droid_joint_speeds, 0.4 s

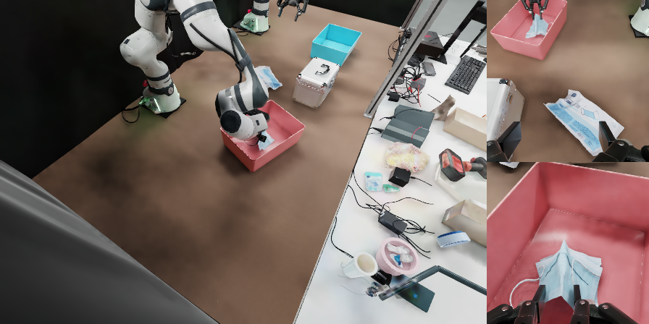R joints 4 29 -17 -116 53 118 -140, 556 -520 74, -2 61 -79, 100 1 -1, 35. L joints -26 -5 -18 -127 -47 141 78, 396 52 336, 1 -62 -79, -100 -1 0, 88. Camera 859 -1158 865, -29 50 -82, 85 52 2

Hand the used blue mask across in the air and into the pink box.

[0.00, 0.00, 0.00, 0.00, 0.00, 0.00, 0.00, 1.00, 0.00, 0.00, 0.00, 0.00, 0.00, 0.00, 0.00, 0.00]
